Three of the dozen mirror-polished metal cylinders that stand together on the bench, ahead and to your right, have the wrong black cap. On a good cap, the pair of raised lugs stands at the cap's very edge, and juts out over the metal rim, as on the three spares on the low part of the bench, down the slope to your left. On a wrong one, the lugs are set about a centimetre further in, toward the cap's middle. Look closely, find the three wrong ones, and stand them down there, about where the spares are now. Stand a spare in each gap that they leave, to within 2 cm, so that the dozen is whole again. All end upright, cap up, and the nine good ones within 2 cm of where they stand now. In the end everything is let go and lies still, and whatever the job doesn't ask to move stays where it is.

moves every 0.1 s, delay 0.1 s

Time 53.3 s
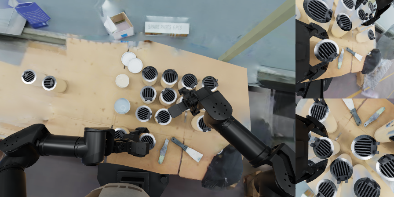C584 R548730270500600501451499587091e590633201 L501730220559581496492500400082e386662219

L498504498500500501511
L498504498499500501509
L499502498499500500505
L499502498
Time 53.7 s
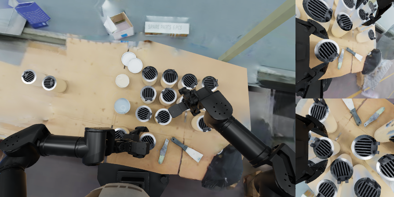C584 R548730270499600501451499587092e590633201 L501731220558581496492500400091e386662219

L499501497
L498501498
L498501498
L498502498
L498502498
L498501498
L498501499
L498501498
L498502499
L498502499
L498501499
L498502498
L498502498
L498502498
L498502498
L498502498
L499501499
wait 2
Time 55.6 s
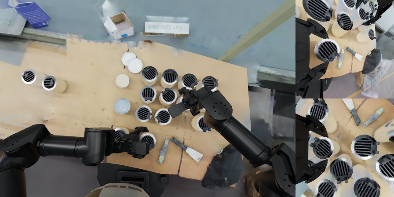C584 R548731269499600501451499587092e590633201 L501731219559581496492500400092e385662219

hold
R500489500 L498493500
R500478500 L496485500
R500463502 L493470502
R500455503 L490460504
R489461493 L490459506
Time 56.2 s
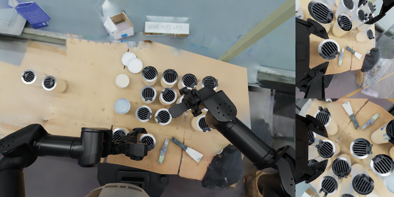C584 R548722268500600499451501587092e592630199 L498725218558582494492498400092e384660219

R478470482502499500500 L490464507
R461485464500496500500 L476474510
R452492455501496500500e499511495 L463480512
R447500448500495500500e495518499 L449491515
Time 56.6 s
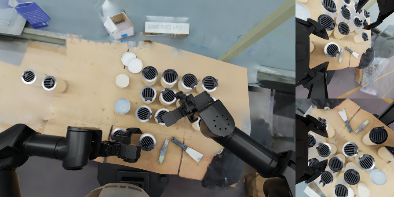C584 R538711259500600501451500587092e593628198 L490712219558581494492499400092e377654219

R444503446499494501500 L444497516
R444502447500494501500 L444503513
R445503445499494501500 L448504510
R447503446499495501500 L463504506
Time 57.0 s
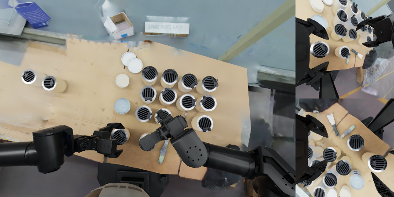C584 R517712239501600501446500584092e588636201 L470711225559581495492500400092e357642209

R450503449499496501500 L473503505
R462503460499496501500 L488501502
R474502472499497501500 L495501501
R488501488e485496517
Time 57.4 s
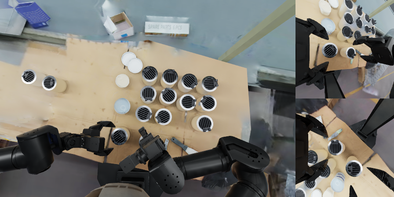C584 R501713223500600500443500582092e577644210 L461712227558581495492500400092e350636202

R495500496e493493511
R500498502
hold
hold
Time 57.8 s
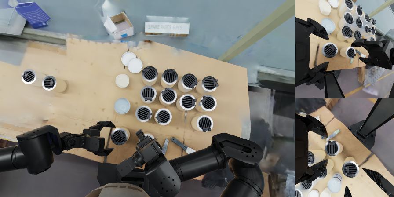C584 R498714220500600499442500582092e573644214 L461712227558581495492500400092e350636202

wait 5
R499508498 L504509501
R497516495 L508518502
R499525495 L511528499
R500530497e497510496 L511533497
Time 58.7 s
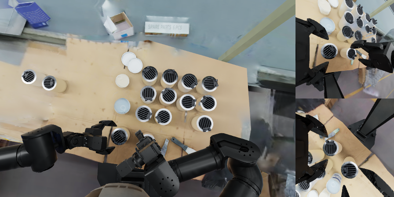C584 R497717220499600501442499581092e573645214 L463716228558581496492501400092e352638203

R502531498e498509495 L509534495
R502528498 L509532496
R502521498 L506522497
R502514498 L504513497
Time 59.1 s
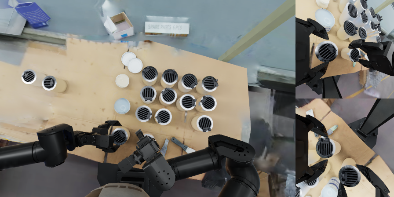C584 R497728220499600501442499581092e572649212 L466728227558581496492500400092e355644205

R501506499500500499470 L502505499500501500471
R501501499500500499470 L501501499500501500471
R500500500500500500475 L500500499500500500475e501504497
R501500500500500500480 L501500500500500500481e501504497
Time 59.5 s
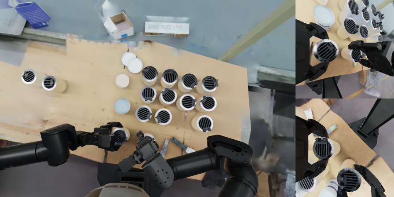C584 R497730219500600500442500581083e572650211 L467730227558581495492500400082e356646205

R501500500500500500480 L501500500500500500481
R501500500500500500480 L501500500500500500481
hold
R501493500 L501490500
R501486500 L501480500
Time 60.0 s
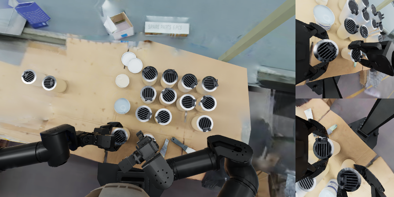C584 R497730219500600500442500581083e572649212 L467730226558581495492500400082e356646204

R500472502 L495472503
R500461503 L486472505
R499450505 L463481506
R500444506 L447487506
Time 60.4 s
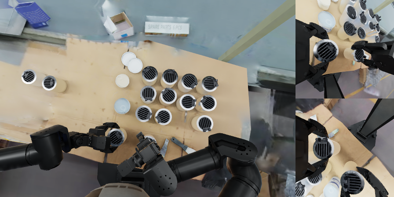C584 R498718218501600499442501581083e573644214 L462721226558581494491500400082e352640201

R508447512 L432498508
R517453516 L430504505
R531463524e539467475 L427508504
R538469528e545466463 L428508504499497501490
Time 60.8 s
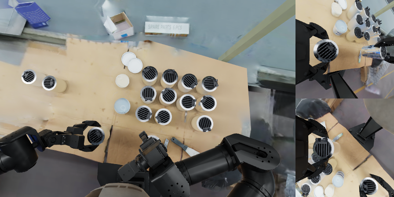C584 R503700221500600498441501580083e579634213 L438720229559581495490501400082e341625186

R545475532502502501490 L428508505499492501490
R547480534502503501490 L428508504499487501490
R549483533502504500490 L428508504499483501490
R549484532502503500490 L428508504500481501490
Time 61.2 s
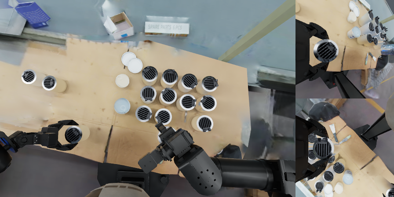C584 R520691231499600499440501580083e594623197 L410722231559581502503500400082e338613174

R547490531 L428508504500480501490e501475490
R546496530 L428508503499480501490e502480495
R535511522 L427508503499480502490
R526522516 L428506505500480501490
